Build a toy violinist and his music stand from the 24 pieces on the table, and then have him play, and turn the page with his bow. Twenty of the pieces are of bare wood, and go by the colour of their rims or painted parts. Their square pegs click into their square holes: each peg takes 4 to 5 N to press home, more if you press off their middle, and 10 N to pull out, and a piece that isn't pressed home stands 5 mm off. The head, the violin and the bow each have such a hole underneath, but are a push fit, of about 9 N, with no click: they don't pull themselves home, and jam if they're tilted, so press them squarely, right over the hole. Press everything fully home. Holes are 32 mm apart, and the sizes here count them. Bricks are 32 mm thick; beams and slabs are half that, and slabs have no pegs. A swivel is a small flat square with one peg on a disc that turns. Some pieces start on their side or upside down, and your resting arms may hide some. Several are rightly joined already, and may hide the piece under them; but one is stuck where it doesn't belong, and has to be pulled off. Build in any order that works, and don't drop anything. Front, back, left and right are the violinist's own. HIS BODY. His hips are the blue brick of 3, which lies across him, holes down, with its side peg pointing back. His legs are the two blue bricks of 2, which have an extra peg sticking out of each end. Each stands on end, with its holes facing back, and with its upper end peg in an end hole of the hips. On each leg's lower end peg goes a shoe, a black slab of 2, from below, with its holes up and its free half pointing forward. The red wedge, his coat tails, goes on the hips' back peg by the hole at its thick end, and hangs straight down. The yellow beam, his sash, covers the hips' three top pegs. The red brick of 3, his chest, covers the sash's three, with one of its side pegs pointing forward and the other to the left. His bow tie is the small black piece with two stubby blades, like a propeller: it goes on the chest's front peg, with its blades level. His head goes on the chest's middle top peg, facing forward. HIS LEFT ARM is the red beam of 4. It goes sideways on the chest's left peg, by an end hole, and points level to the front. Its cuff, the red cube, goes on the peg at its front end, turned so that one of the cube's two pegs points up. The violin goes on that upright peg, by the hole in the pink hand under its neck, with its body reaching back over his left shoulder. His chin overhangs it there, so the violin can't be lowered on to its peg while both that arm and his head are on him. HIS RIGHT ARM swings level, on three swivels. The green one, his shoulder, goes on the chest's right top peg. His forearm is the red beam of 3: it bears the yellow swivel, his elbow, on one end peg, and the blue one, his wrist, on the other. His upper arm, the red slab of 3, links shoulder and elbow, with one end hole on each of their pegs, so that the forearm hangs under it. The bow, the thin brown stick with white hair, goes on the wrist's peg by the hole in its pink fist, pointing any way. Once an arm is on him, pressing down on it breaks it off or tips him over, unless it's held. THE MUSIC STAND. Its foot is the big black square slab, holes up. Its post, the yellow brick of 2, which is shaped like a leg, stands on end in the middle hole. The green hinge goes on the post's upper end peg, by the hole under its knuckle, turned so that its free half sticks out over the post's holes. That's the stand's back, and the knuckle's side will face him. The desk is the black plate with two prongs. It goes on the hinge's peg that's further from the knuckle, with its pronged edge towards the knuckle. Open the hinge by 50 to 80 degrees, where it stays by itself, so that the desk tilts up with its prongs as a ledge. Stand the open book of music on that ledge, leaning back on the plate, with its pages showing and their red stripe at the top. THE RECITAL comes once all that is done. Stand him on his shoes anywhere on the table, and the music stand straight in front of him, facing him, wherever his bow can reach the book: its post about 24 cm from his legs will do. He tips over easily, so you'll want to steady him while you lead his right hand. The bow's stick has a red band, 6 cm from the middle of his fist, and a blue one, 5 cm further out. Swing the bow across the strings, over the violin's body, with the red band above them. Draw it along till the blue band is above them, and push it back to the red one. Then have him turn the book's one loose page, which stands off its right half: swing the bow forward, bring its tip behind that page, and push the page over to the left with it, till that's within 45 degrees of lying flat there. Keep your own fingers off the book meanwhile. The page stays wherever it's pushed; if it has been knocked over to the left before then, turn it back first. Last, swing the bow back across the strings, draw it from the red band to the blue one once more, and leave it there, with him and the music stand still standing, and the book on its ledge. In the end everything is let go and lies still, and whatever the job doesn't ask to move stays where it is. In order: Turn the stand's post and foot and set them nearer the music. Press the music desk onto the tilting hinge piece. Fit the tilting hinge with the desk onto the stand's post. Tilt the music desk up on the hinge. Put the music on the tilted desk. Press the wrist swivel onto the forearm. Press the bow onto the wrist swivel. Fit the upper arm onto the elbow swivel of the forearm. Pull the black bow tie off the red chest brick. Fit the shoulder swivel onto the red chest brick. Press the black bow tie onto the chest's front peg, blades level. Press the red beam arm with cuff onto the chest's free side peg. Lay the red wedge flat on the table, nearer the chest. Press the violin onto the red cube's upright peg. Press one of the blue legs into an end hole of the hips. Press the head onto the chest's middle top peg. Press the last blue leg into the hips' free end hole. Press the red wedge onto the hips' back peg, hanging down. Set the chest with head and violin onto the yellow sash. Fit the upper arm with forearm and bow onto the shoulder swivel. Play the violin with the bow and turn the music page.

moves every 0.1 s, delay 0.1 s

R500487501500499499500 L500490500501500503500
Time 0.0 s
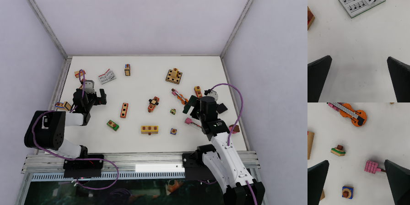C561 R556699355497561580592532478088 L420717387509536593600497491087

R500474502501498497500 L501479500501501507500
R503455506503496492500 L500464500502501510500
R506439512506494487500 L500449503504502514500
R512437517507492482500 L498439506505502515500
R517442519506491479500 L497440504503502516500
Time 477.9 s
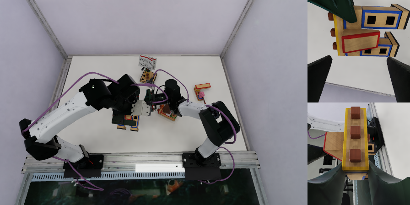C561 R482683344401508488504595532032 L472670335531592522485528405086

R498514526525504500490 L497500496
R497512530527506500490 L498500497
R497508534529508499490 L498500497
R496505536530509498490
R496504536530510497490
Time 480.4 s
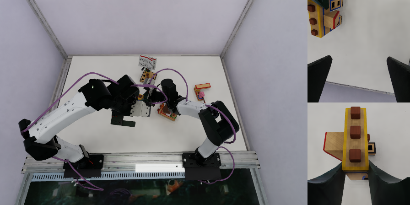C561 R484699369408530527530505595032 L471670334530593521485527405086

R496512505504501499490
R496511504504501499490
R496508504503501499490
R496505504504500499490
R497504505503501499490
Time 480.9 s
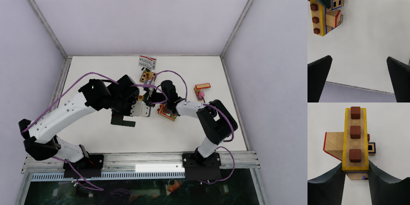C561 R484701369409530528530505595032 L471670334530593521485527405086

R497505504503501499490
R497505504503501499490
R497505504503500499490
R498503503
R499501502
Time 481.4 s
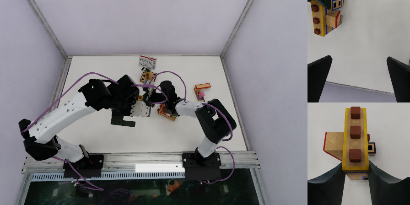C561 R483702369409530528530503595032 L471670334530593521485527405086

R500498502
R500497501
R500498500
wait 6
R500501500
R500504500
R500507500
R500509500
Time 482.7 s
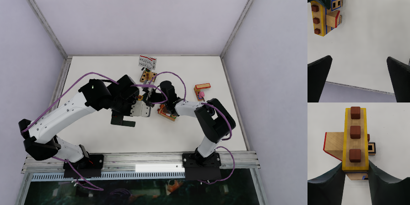C561 R483702370409529529530501595032 L471670334530593521485527405086

R500512499
R501512498
R501510498
R501508498
R501507498
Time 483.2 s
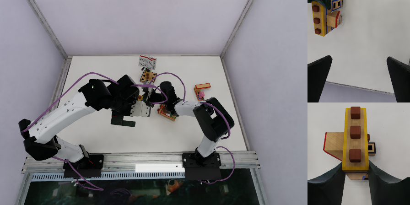C561 R483704370409529529530500595032 L471670334530593521485527405086

R501507498
R501508497
R501508497
R501506498
R500502499
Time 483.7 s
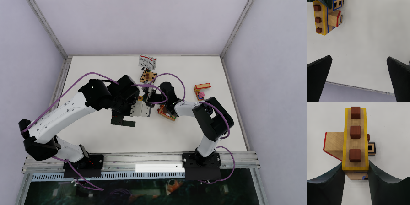C561 R483705370409529529530501595032 L471670334530593521485527405086

hold
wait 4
R500501499499501499523 L500500501
R500502499498501499523
R500502499498501499522
R501503499
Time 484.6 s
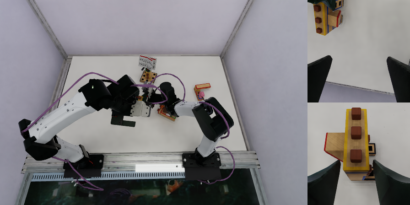C561 R483705370409529529530500595052 L471670334530593521485527405086

R502503500
R502503500
R504501500
R506498501
R507495500
R508490500
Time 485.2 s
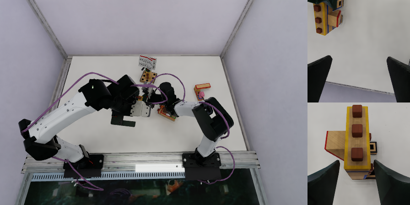C561 R483706369409530528530502595053 L471670334530593521485527405086

R508485499
R509481500
R510480500
R511482499
R511482498
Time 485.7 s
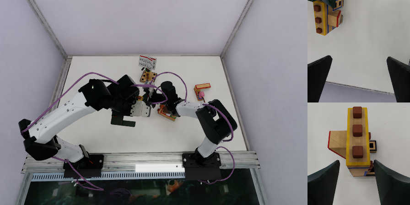C561 R485703369409531529531502595053 L471670334530593521485527405086

R511482498
R510481497
R510481496
R510480496
R510479496
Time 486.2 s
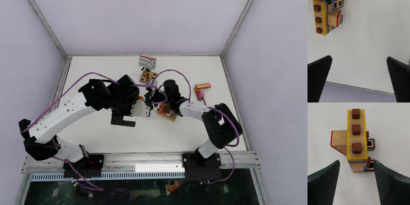C561 R488698368410531530532504595053 L471670334530593521485527405086

R510478497502498501500
R510477497503498501500
R510476497503498501500
R510475498503498501500
R517471499503498502500 L500489500499497498500
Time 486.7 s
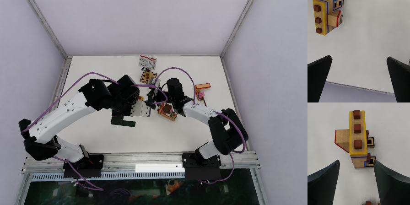C561 R491694367410531530533504594053 L471670334530593521485527405086

R524468500502498502500 L499478499498495497500
R534469502502499503500 L507477503496490494500
R540471503501499504500 L512483504494486493500
R537478502500498504500 L512494505492485495500
R538484501499498503500 L515503506491484495500
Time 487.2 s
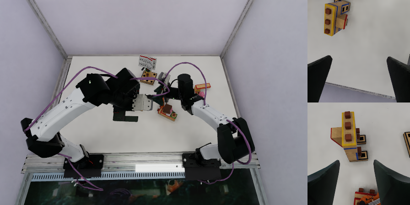C561 R503686369410529534537505593053 L474663336535591523493527404086

R538487500499497502500 L518506507492483494500
R542486500499498502500 L521506509493482492500
R529485498501497502500 L519501508495486492500
R529487496500497502500 L522501511496486491483
R530489495500498501500 L525502512496485490483
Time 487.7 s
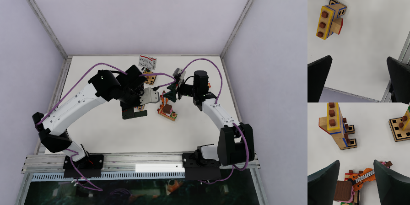C561 R518684372412528538542510590053 L480667339534592521510519402084

R538489497499500500500 L528504514496483490487
R546491497499503498500 L532508516495481489500
R544493493499503496500 L534509518494480488500
R535495489499502496500 L530507517495481489500
R533499482498503494500 L530506517495481488500
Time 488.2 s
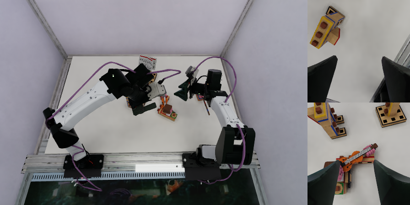C561 R535683374416532544550512586053 L489672343536591522529512405069

R534501477498504493500 L531506516495481488500
R533501476498505492500 L529505515496482488500
R533502477499503494500 L533509517495479488500
R531503478500501495500 L536512520494477487500
R529504482500499497500 L538516522493474486500
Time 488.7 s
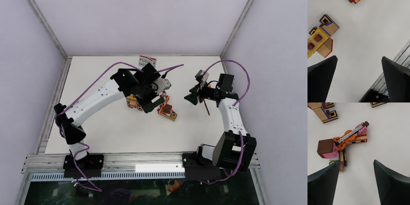C561 R548685369423540550558510581053 L498677348539589523548502412069

R523503485 L539518523493473486500
R511499489501495501500 L539518521493472486500
R501497492501495503500 L539520519493472486500
R496494493501495504500 L536521517494474487500
R495491495502496504500 L531521515495476488500
